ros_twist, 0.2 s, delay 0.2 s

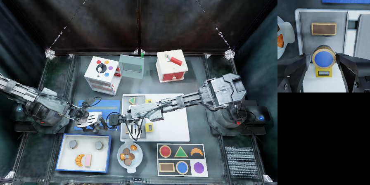R -64 8 75, 1 2 -100, 100 3 1, 40. L -87 179 87, -13 -56 -82, -1 83 -56, 52. Camera -255 -14 878, 42 1 -91, 1 -100 -1

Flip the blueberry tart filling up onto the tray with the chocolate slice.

right_twist: {linear: {x: 0.002, y: -0.002, z: 0.000}, angular: {x: 0.00, y: 0.00, z: 0.00}}
right_gripper: {position: 0.028}
left_twist: {linear: {x: 0.003, y: 0.108, z: -0.012}, angular: {x: 0.45, y: -0.09, z: 0.00}}
left_gripper: {position: 0.052}
